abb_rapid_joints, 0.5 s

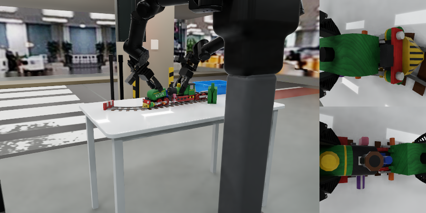R joints 106 -174 -69 -32 -45 5 56, 562 1 83, -3 48 -88, 100 8 1, 50. L joints 86 155 21 -59 -92 23 40, 544 161 105, 8 -63 -77, 99 12 0, 58. Camera -729 828 344, 86 -46 -23, -47 -88 0
T_ROB_R: MoveAbsJ [105.8,-174.5,-69.0,-32.1,-44.7,4.7,55.7], vmax, fine, tool0;
T_ROB_R: g_MoveTo 49.9;
T_ROB_L: MoveAbsJ [85.9,155.0,21.3,-59.4,-91.5,22.7,40.3], vmax, fine, tool0;
T_ROB_L: g_MoveTo 58.0;

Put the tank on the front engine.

T_ROB_R: g_MoveTo 7.1;
T_ROB_L: MoveAbsJ [85.4,154.6,20.8,-59.6,-92.0,22.3,40.4], vmax, fine, tool0;
T_ROB_L: g_MoveTo 16.5;
